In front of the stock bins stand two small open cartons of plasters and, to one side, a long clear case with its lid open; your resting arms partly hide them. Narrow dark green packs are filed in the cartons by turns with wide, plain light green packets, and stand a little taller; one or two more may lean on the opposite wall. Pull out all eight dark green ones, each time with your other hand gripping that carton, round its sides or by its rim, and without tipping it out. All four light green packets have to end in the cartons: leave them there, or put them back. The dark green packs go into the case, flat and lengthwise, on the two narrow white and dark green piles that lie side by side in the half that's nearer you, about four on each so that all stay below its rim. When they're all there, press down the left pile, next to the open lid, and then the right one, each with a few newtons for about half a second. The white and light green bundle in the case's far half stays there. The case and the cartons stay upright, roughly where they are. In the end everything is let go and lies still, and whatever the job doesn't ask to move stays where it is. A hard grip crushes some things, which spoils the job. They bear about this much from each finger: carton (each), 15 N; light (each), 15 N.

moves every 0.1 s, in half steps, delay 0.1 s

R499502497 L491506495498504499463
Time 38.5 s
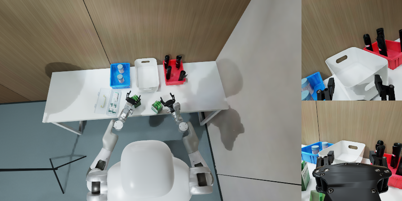C566 R528764380459499591409507459071e583766245 L473762385539500592590523463071e417763248

R497502493 L486514489497508498463
R477514484498498499500 L475522487497508498474
R455524477496496500500 L474524484496510500493
R439530477493496500500 L473524486494510499500
R436532482494496499500 L473520486494510499500
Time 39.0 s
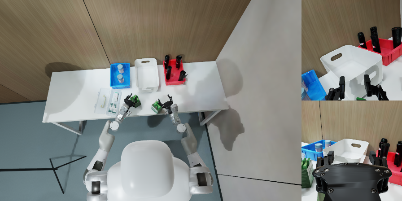C566 R522767377458501591409507458071e582767244 L470765382546501589587519455034e414762247

R432534484494494499500 L475520487494512499500
R436536486493494500500 L475522487494512499500
R435536488493496500500 L476520490494512499500
R435538491492496498500 L478518489494514499500
R436536489492494498500 L477516491494512499500
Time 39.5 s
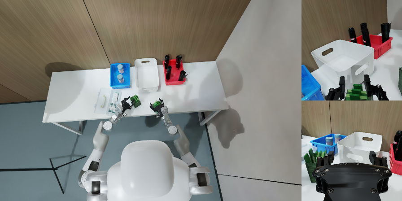C566 R506776373455507589411505454071e575768245 L465770378557505582581514443034e408759246

R440536491491492499500 L477516491494514499500
R437540492489492498500 L478518489494516499500
R449532495492494498500 L480514495494512499500
R448534497492494498500 L480516495494514499500
R445542497490492496500 L479518492491518499500
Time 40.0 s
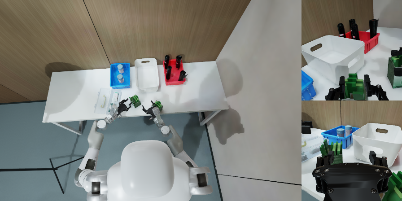C566 R492785371450515585414503449071e569770248 L461774374568508573573509432034e404756248

R447540495490492496500 L479518492491516499500
R452544499490492496500 L482518491491518499500
R453548500490492496500e491496537 L484520492491518499500
R460542501492494498500e496496537 L483516497493516500500
R473526502495494497500 L489510498496510500500
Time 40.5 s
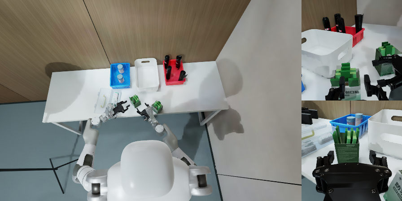C566 R479797371445524580418501443071e564770255 L457780371580513558559501419034e402753254

R482524503 L491510499
R486526503 L495512497
R487526502 L496514495
R489520503 L498512496
R492512502e507496519 L499508497
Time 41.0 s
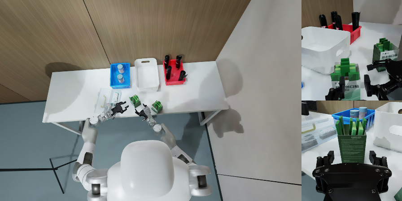C566 R476803371444525579419500442071e562769259 L455782371581513558558501419034e402753256

R495510501e514496520 L503508499
R500512504 L503510499
R500516504 L504510500
R498516503 L504508500
R497512501 L504506500
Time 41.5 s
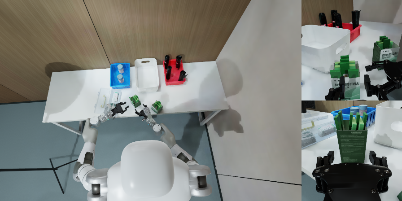C566 R475806372444525579419500442071e563768261 L455784371581513558558501419034e403753256

R497504501
Re506498509
Re506498509
hold
hold
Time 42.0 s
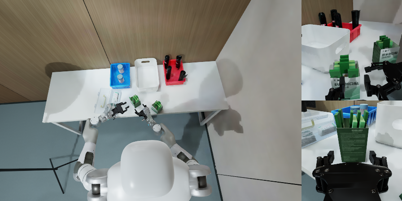C566 R475807372444525579419500442071e564768264 L455784371581513557558501418034e403753257

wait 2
Re520492521
Re539484543
Re544476555
Re542472558
R503504499e540466564
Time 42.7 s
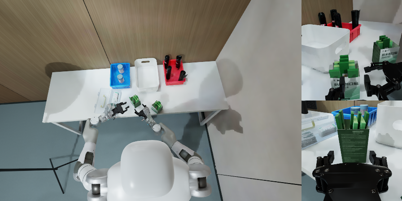C566 R474806372443524579419499442071e569765269 L456784371581513557558501418034e403753257

R509508501e541458572
R513512501e536456571
R518514502
R520514503
R516514500
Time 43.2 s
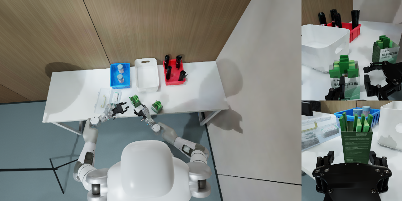C566 R474806372443524578419501441071e574760280 L456784371581513557558501418034e403753257

R511506502
R505506499
R504506498
R501504498
hold
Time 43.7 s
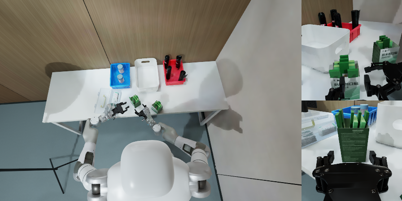C566 R475807372443525579419500442071e575758282 L456784371581513557558501418034e403753257

hold
hold
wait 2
R492500516
R483498532
R474494535
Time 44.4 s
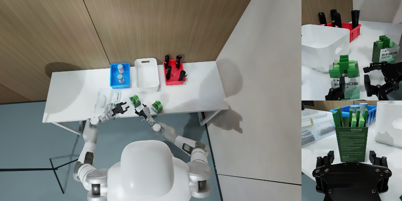C566 R474807375444525579419500442071e573758283 L456784371581513557558501418034e403753257

R477494530
R482496522
R487496518
R488498516
R489496514
